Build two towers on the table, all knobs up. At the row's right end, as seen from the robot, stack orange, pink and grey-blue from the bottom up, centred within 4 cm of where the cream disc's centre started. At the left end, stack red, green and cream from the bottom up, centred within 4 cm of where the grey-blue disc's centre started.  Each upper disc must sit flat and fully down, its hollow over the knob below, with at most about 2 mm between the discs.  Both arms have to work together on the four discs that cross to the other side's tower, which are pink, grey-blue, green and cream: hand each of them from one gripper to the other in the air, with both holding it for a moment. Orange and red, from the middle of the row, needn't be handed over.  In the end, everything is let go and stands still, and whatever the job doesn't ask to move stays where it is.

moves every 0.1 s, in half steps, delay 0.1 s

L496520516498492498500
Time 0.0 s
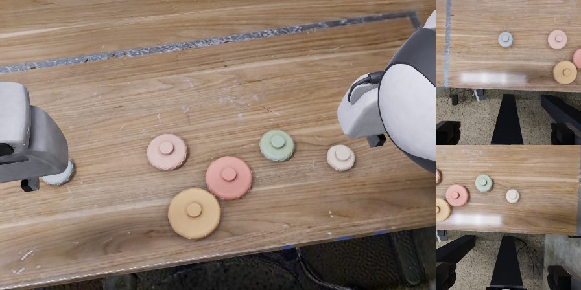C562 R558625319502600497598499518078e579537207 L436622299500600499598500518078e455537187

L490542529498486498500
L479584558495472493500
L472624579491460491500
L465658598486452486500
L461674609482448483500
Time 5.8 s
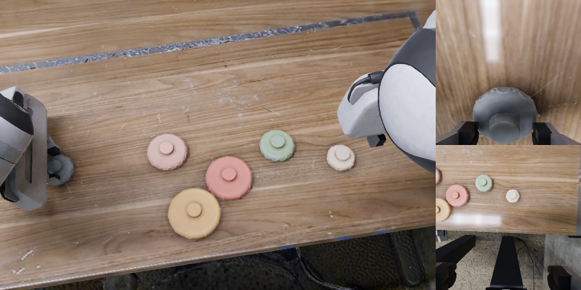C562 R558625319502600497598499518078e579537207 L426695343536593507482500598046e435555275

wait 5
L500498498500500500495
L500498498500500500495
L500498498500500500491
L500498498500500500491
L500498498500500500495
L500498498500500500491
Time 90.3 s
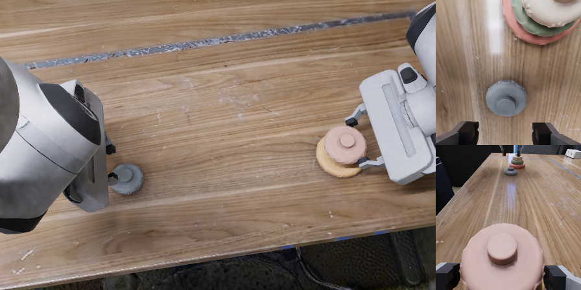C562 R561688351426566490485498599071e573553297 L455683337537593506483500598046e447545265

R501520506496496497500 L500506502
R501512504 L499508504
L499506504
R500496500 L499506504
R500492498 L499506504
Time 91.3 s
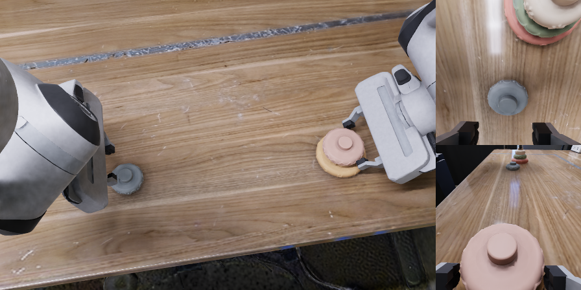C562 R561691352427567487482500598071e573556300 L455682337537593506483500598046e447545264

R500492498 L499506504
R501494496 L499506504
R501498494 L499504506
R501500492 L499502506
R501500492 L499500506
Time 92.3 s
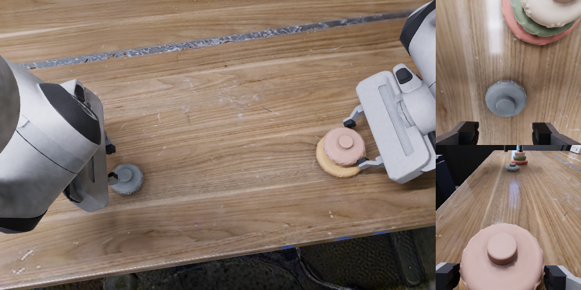C562 R561690352427567487483500599071e573555299 L455683338537593506483500598046e447545265

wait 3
R500506502 L508518499
R499510504 L518534501
R500514502 L526550502
R500520500 L531562507
R500526498 L527558508
R502530498 L521550509
R502530500 L513532510
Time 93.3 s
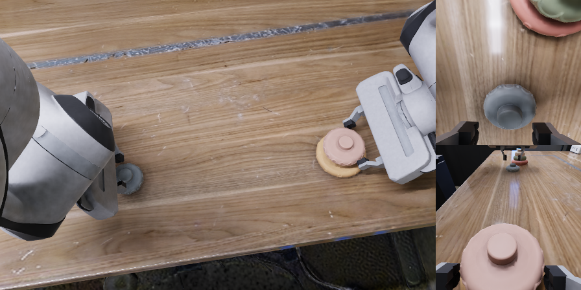C562 R561690351427567487483500599071e573555299 L457691337537593505483501599046e447549271

R502528502 L509516509
R499526504 L507504509
R499524506 L507498507
R499522506 L507496505
R499522508 L508496503
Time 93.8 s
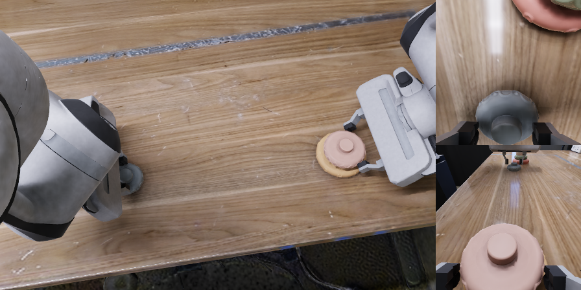C562 R561691350427567487483501598071e573556299 L458694338537593505483501599046e447552274

R499520508 L504498501
R497518508
R497518508
R499516506
R499514504
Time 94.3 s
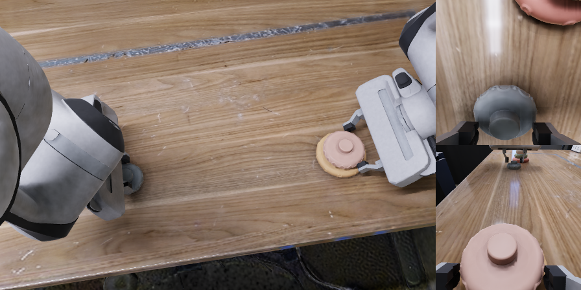C562 R561692351427567487482500598071e573556300 L459694338537593506483500598046e447552274

R499502504
R499502504
R499502504
R499502504
R499502504
R499502504
R499502504
R499502504
R499502504
R499502504
R500500502500500500514 L500500498498500500495
R500496500500500500508 L500502498498500500495
R500496500500500500506 L500502498498500500491
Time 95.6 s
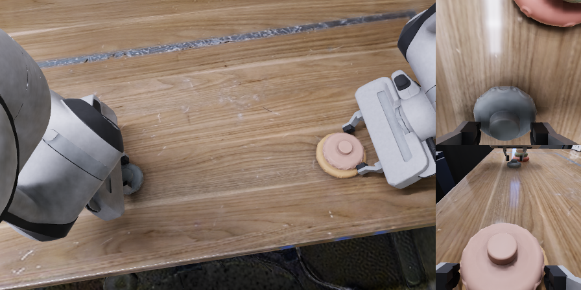C562 R561694351427567487483500598074e573557301 L459694338537593506483500598039e446552274

R500492502 L500502498498500500491
R514478504 L500502500500500500495
R525464506 L500500500500500500491
R545446509 L500474502500500500491
R559428509 L500446500500500500491
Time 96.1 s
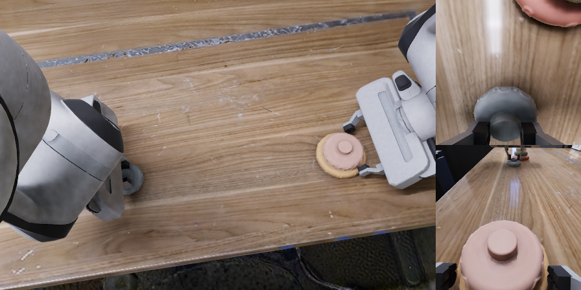C562 R562694351427567488483500599077e574557301 L459694338537593506483500598025e447552273

R558424505 L500428500500500500495
R548424501 L498414500500500502495
R529436494 L499426496500500502495
R513450492 L498446490499500504506
R504460488494498499500 L498466486
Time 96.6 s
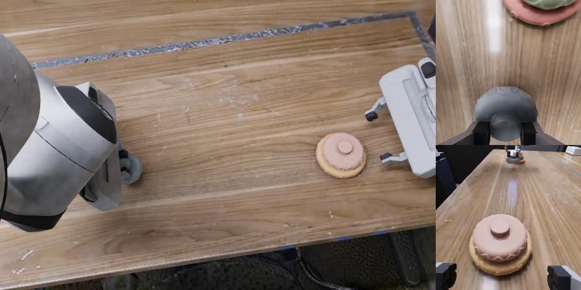C562 R571688354427567490484497599077e576555299 L459687340538592507483500598025e447548269

R500464486494498499500 L498478486
R500466486494498499500 L498482488
R500466486494498499500 L497482491
R500468488 L499482494
R502474488 L499484494
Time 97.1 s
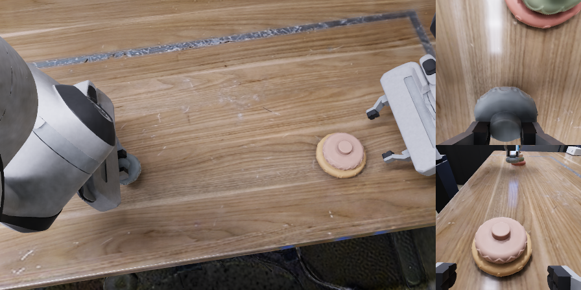C562 R571686354427567488483499599077e577554298 L459685339537593506483500598025e448546267

R502484488 L501488496
R500496488 L500496498
R499504492 L500500500
R498508498 L500504502
R498508502 L500506502
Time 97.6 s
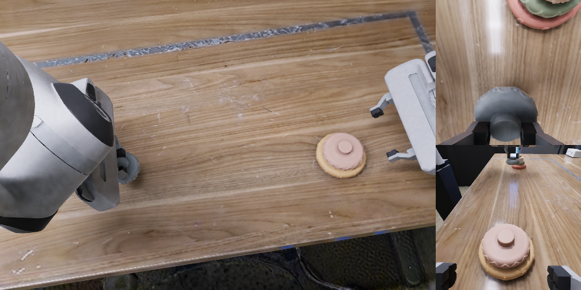C562 R571682352427567488484500599077e577552295 L459682338536593506483500598025e449545265

R499506504 L500506502
R501506506 L500506502
R501506504 L500506502
R503506505 L500506502
R503506505 L500504502
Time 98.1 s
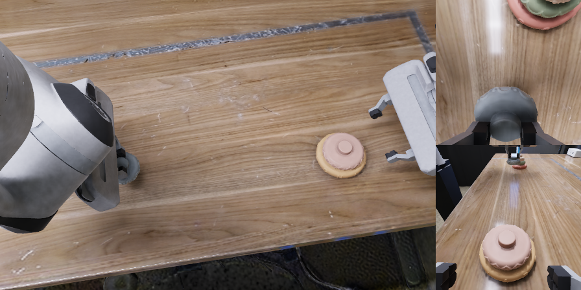C562 R571682352427567487483500599077e577552295 L459682338536593506483500598025e449545265

R501506504 L500504502
R501506504 L500504502
R499506504 L500504502
R499504504 L500504502
R499504504 L500504502
R499502504 L500504502
R499502506 L500504502
R499500506 L499504504
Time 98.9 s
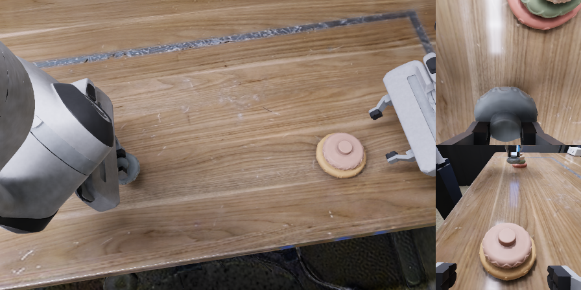C562 R571683352427567487483500599077e576552295 L459683338536593506483500598025e449545265

R499500504 L499502504
L499502504
L499500506
L499500506
R478498497 L521498507
R456496495 L541496510
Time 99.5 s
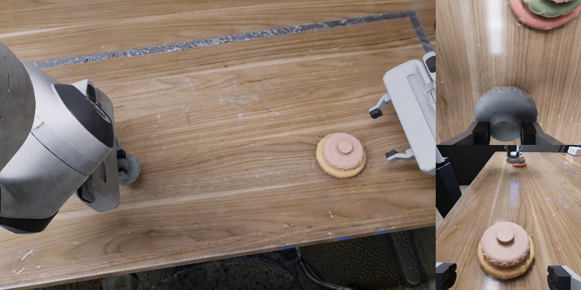C562 R571683353427568487483500599077e576552295 L459683338536593506483500598025e449545265

R415492489 L585492513
R379488484 L623488517
R352484474 L651486521
R337476465 L663486521
R336466463 L647488520
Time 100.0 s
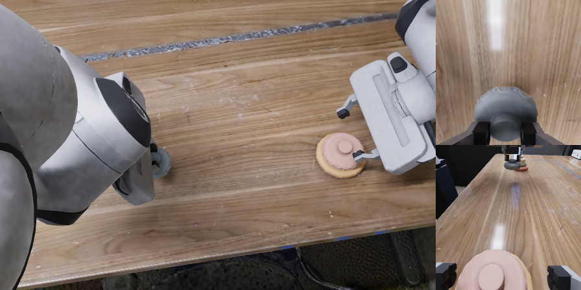C562 R554684353427567486480499598077e571552295 L476681340537593505483501599025e454545265

R340462462498506498500 L627492519
R348460461498506498500 L589496515
R354462462498506498500 L563498514
R374466467498508500500 L533500509
R389468469498508500500 L515500506
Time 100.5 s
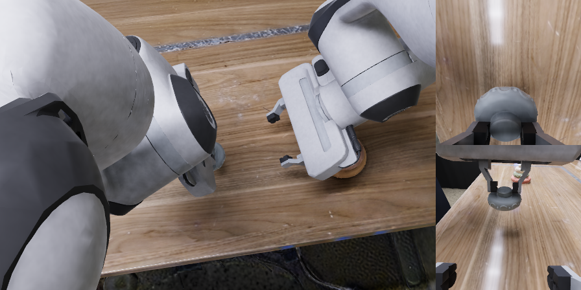C562 R522682348427567485479499598077e560549290 L497679342537593505484501599025e461547266

R423474474498508500500 L505500505
R448476480500508498500 L504500503
R475478488500508498500 L504500503
R493478493500508498500 L504500501
R503478494498508500500 L504500501
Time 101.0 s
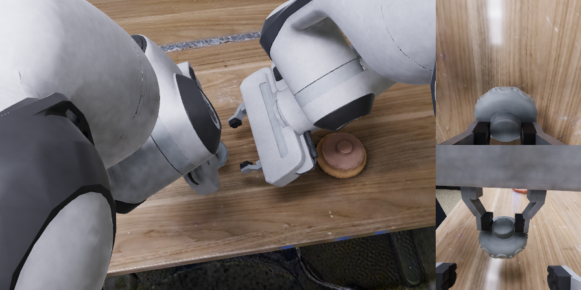C562 R507680345427567485479499598077e555548288 L498679343536593506483500599025e462547267

R505478495498508500500
R505480495498508500500
R505480495498508500500
R505482493500506500500
R505486491
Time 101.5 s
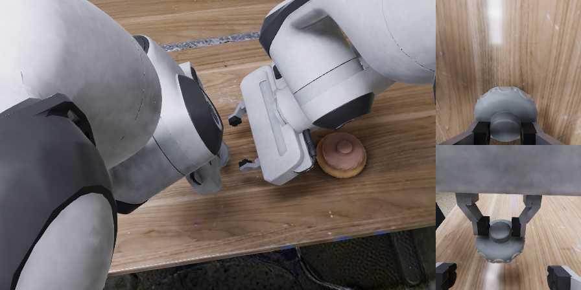C562 R507679346427567486482500598077e556548287 L498679343536593506483500598025e462547267

R503490490
R503496492
hold
R500504502
R499504504
